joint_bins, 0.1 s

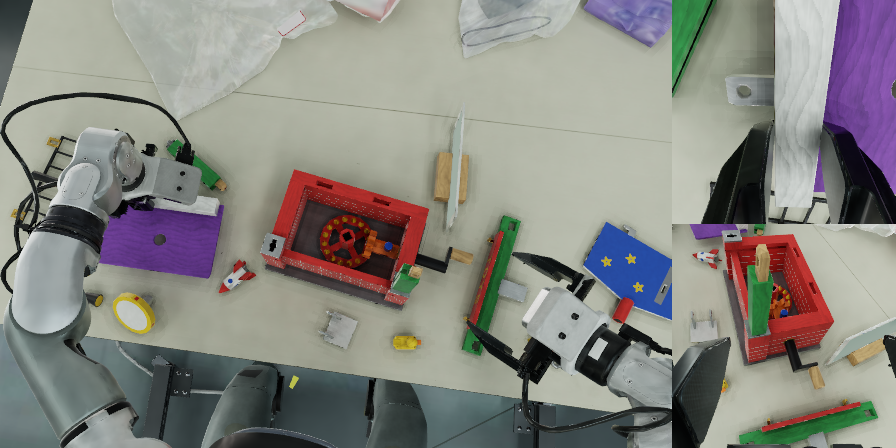R joints 12 -85 -38 -21 61 25 58, 249 -172 219, 44 74 -50, 89 -41 19, 82. L joints -83 63 -87 44 -13 -1 -74, 328 282 46, 0 1 -100, -100 -4 0, 22. Camera 141 -16 837, 24 4 -97, 17 -98 0

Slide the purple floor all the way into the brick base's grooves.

128 128 128 128 128 128 128 255 128 128 128 128 128 128 128 0
